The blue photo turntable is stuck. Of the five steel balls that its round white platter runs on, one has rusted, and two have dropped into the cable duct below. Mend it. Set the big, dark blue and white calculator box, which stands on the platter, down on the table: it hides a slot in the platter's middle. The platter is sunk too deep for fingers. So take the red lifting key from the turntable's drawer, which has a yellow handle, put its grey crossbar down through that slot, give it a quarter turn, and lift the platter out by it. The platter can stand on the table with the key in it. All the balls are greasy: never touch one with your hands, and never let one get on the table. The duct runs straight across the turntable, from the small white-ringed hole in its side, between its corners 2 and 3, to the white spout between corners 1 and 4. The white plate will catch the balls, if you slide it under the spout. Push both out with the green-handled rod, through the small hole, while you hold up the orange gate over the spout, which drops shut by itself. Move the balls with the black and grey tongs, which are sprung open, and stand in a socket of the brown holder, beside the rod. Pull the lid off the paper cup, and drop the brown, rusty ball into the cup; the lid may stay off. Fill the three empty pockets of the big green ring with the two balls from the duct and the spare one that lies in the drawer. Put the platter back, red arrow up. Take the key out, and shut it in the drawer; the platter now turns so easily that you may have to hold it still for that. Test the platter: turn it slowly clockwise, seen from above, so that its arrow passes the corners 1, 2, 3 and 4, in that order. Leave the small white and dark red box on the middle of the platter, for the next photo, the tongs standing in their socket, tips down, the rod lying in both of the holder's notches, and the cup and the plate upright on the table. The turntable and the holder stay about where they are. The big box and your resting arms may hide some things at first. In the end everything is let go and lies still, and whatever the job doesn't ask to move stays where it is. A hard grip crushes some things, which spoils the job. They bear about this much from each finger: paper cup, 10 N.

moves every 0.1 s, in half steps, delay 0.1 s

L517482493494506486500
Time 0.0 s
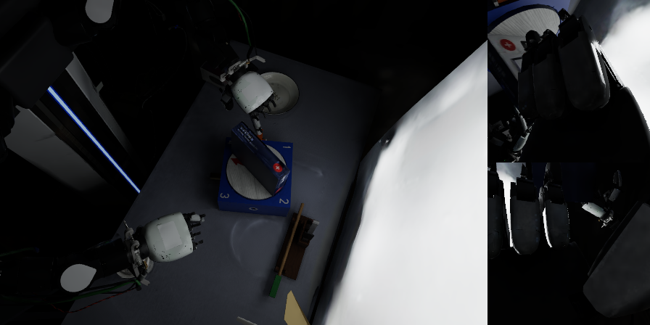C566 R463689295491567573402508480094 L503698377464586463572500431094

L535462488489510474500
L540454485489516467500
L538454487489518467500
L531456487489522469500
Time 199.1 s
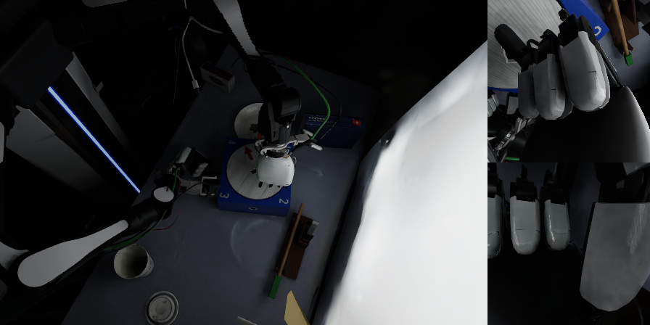C566 R476730340527596488515484403022 L521702347462575554496558418021

R483482501 L500512500
R463464503 L503524499
R456444495501500503500 L500524500
R454432494504500508500 L500518500
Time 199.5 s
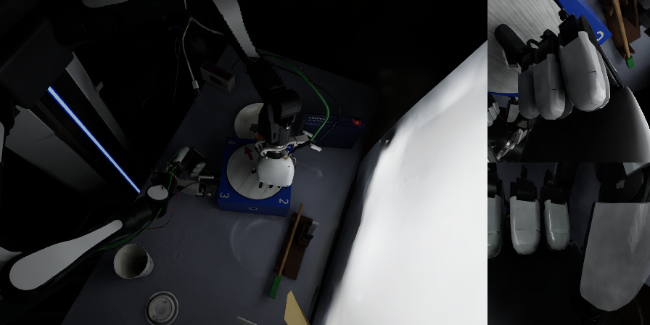C566 R474726339527595486513482402022 L522705348462575555497558419021

R461434490504500508500 L499512496
R455446478503504509520 L500508494
R446456464503506516520 L499508491
R442460459505506518514 L497506491
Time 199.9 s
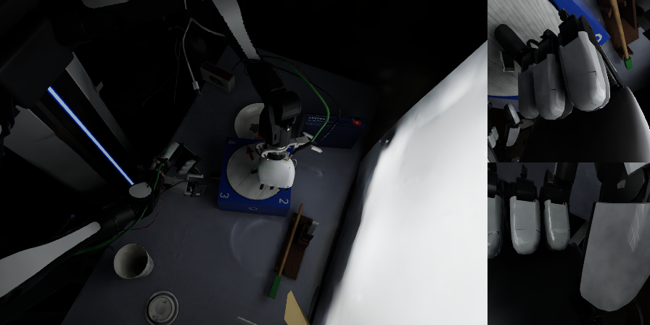C566 R467716336521597487510485402026 L522705347462575553497557418021

R443460455505510516509 L495506488
R441460454505512516507 L495506488
R440462456503512516505 L495506488
R440462456503512516505 L493506487
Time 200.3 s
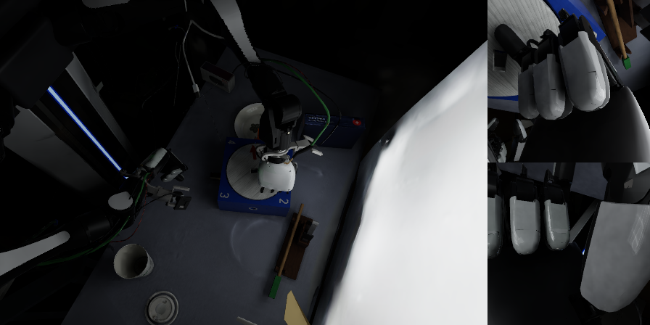C566 R458709327509599489504488401033 L523705344462576554497557418021

R440460458504514514500 L493506487
R440462458504514514500 L493506487
R460476475501508509500 L492506485
R480490492 L491506482
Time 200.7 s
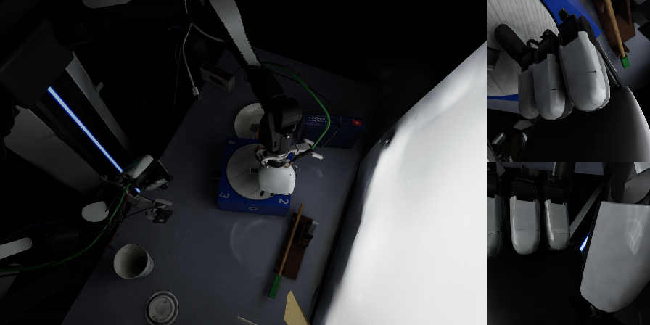C566 R449702319499600490495490401034 L522705342463576554497557418021

R490496505 L489506482
R491498510 L487506481
R493498510 L486506483
R493498508 L484506485
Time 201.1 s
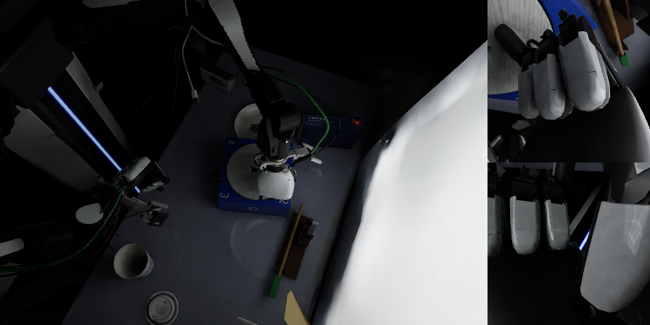C566 R448702318499600490494490401034 L521705339463576554497557418021

R494498506 L483506486
R494498505 L481506486
R497500503 L481506486
L479506487
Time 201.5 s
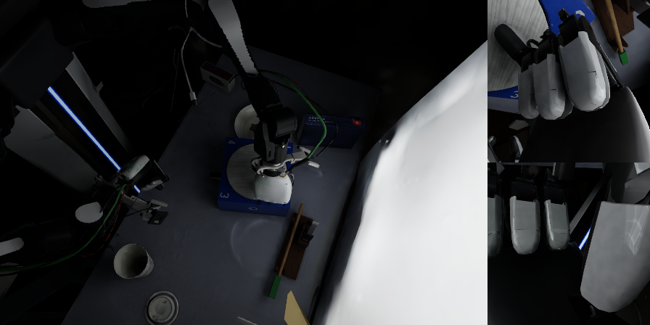C566 R447701319498600491495491401034 L520705336462576553498557418021

L476506488
L476506490
L476506490
L475506492
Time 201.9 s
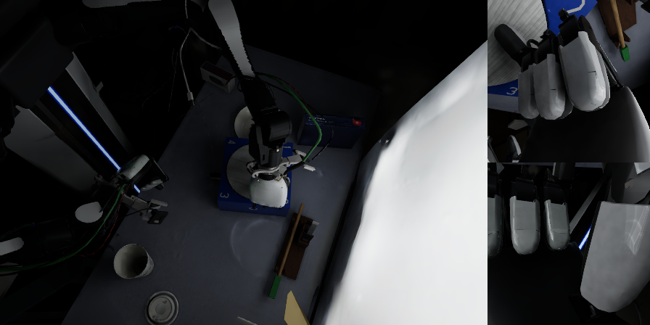C566 R447701319498600491495491401034 L517705334462576553498557418021

L475506494
L474506496
L475506499
L475506501
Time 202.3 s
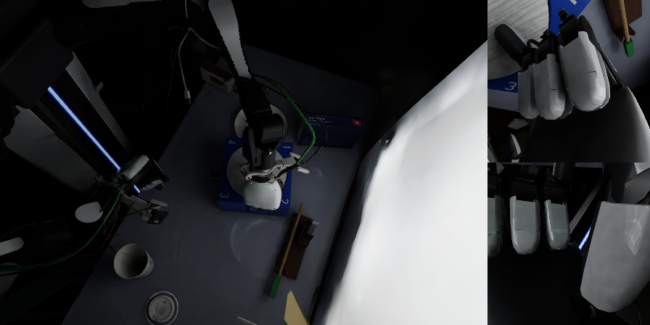C566 R447701319498600491495491401034 L513705333462576553498557418021

L476506503
L475506505
L477506507
L476506509
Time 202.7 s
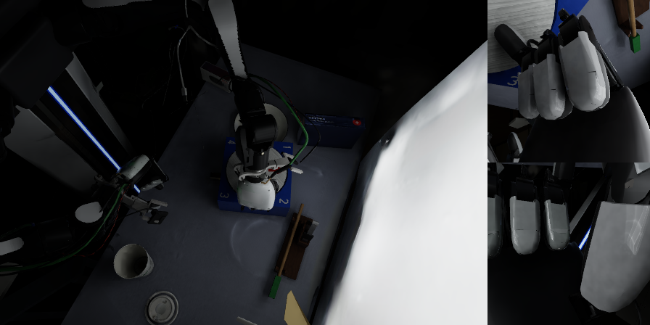C566 R447701319498600491495491401034 L509705333463576554497557418021

L478506510
L476506509
L477506512
L479506514
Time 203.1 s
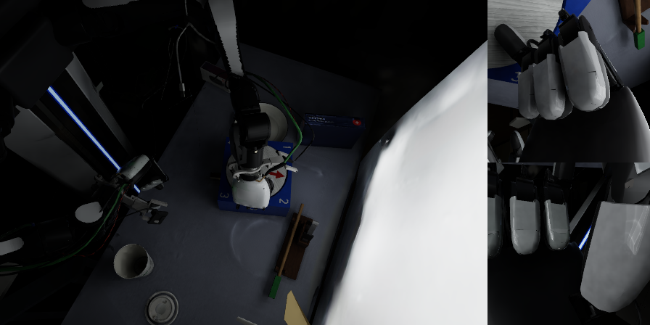C566 R447701319498600491495491401034 L506705334463576553498556417021

L480506517
L480506517
L481506519
L483506520
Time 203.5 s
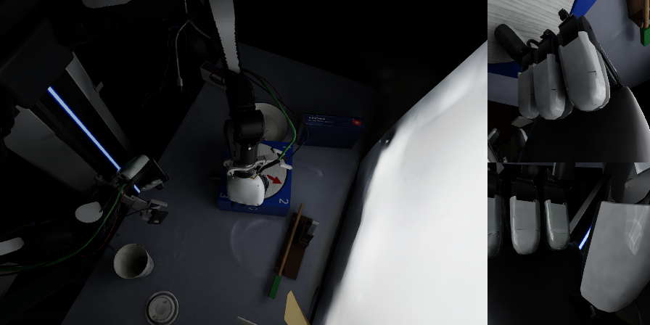C566 R447701319498600491495491401034 L503705336463576553497556417021

L485506522
L487504523
L487504523
L488506524
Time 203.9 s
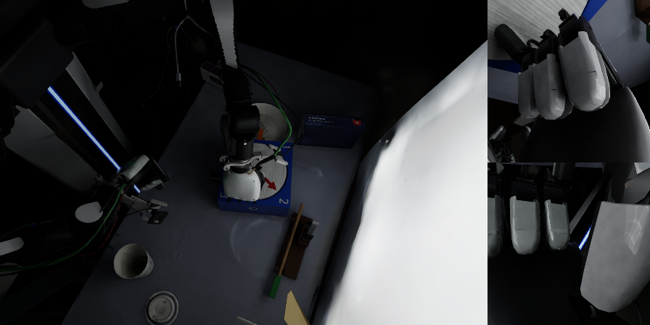C566 R447701319498600491495491401034 L501705339463576553497556417021

L493506517
L495506517
L496506520
L496506520
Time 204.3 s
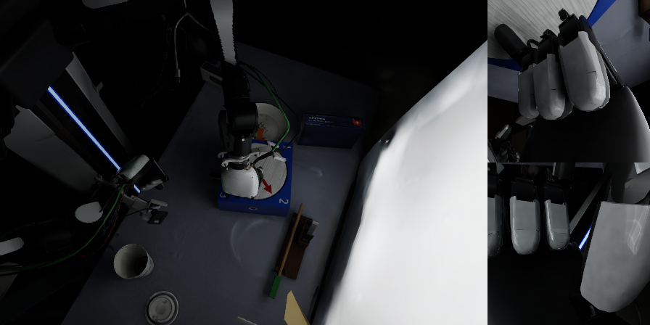C566 R447701319498600491495491401034 L500705341463576553497556417021

L496504520
L496504520
L497506518
L498506514
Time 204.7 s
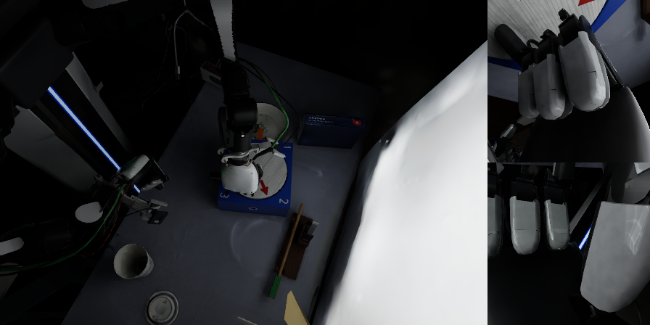C566 R447701319498600491495491401034 L500705343462576553497556417021

L497506510
L498506508
L498506508
L498506508
L498506508
L498504506
L498504506
L498504506
L498504506
L499504504
L499504504
L499504504
L498504506
L498504506
L499504504
L499504504
L498504512
L500504519
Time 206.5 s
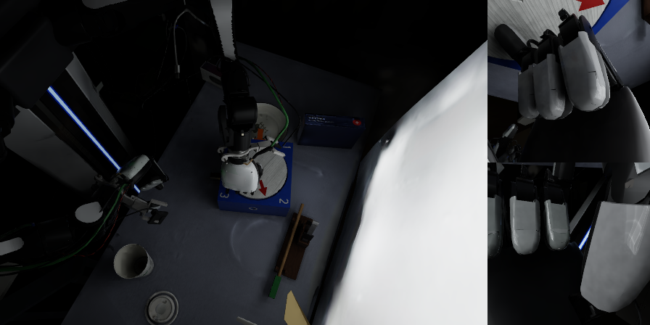C566 R447701319498600491495491401034 L500705344463576553497556417021

L503504524
L505504525
L506504523
L507504523
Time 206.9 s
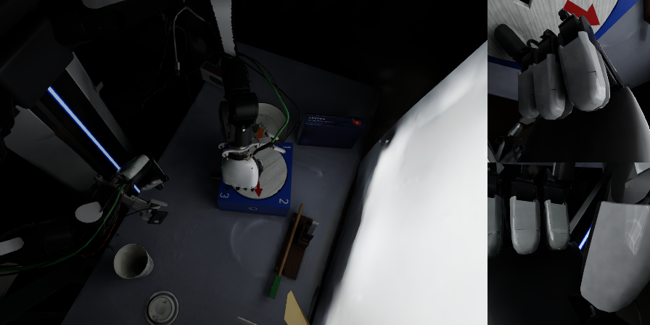C566 R447701319498600491495491401034 L500705347462576553496556417021

L512504523
L514504523
L516504522
L518504522
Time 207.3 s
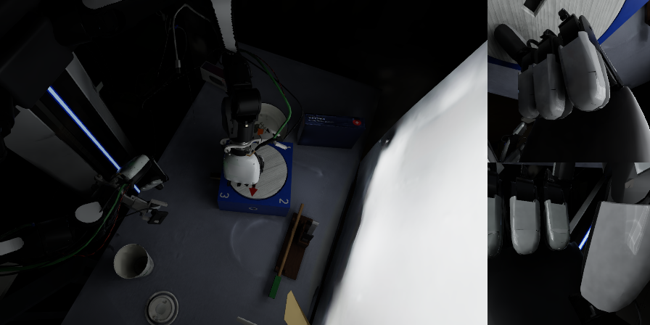C566 R447701319498600491495491401034 L501705349462576553495555417021

L521504521
L521504519
L522504517
L524502518
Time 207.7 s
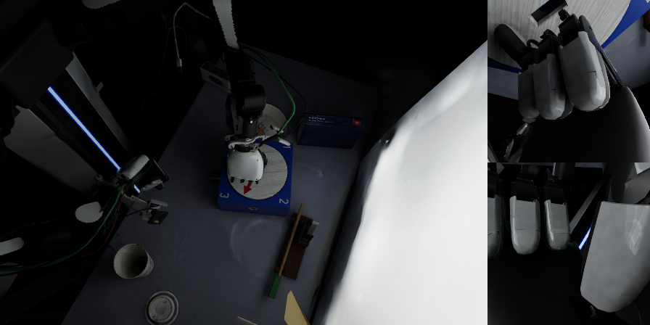C566 R447701319498600491495491401034 L503705352461576553495556417021

L526504517
L529504513
L528502511
L529502509
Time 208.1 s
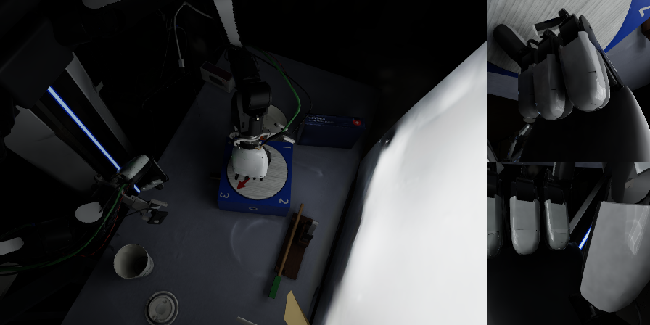C566 R447701319498600491495491401034 L506706354461575553495556417020

L530502505
L530502503
L529502501
L526502498
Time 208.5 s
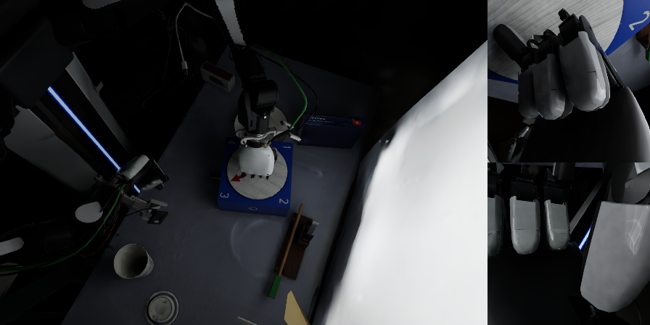C566 R447701319498600491495491401034 L510706355461575553496557418020

L525502495
L526502491
L526502491
L524502489
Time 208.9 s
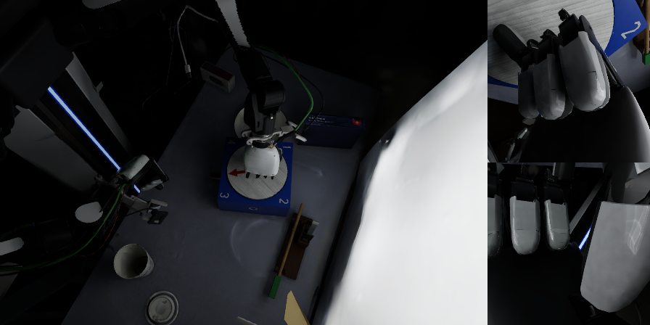C566 R447701319498600491495491401034 L514706355461574554496557418020

L523502488
L521502486
L520504483
L519504481
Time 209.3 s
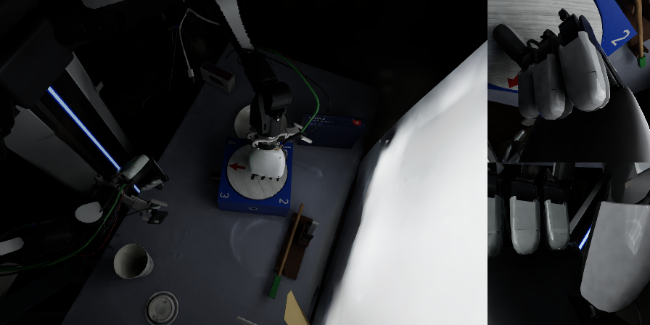C566 R447701319498600491495491401034 L517706354461574554496558418020

L517502480
L515502479
L513502479
L511502478
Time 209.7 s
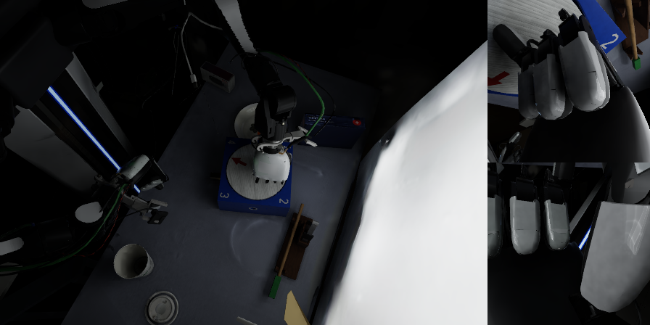C566 R447701319498600491495491401034 L520706351461574554496558418020

L510502476
L508502475
L504502474
L502502473
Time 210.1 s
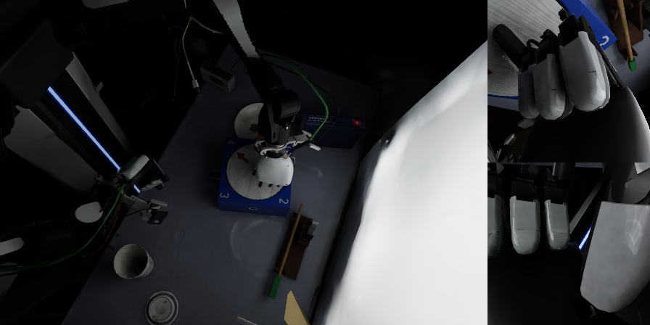C566 R447701319498600491495491401034 L522706349461574555497558419020

L501502471
L501502471
L496502472
L494502471
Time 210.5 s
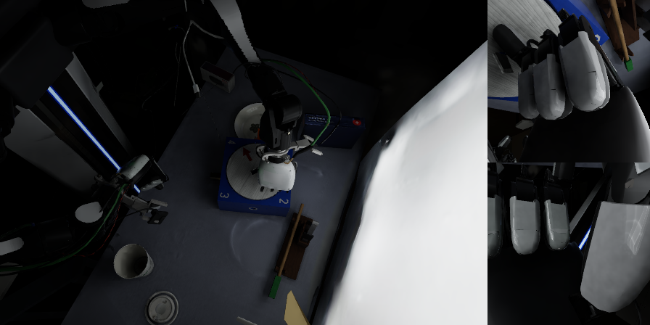C566 R447701319498600491495491401034 L523706345462575555497558419019

L492502472
L490502472
L488502471
L488502471
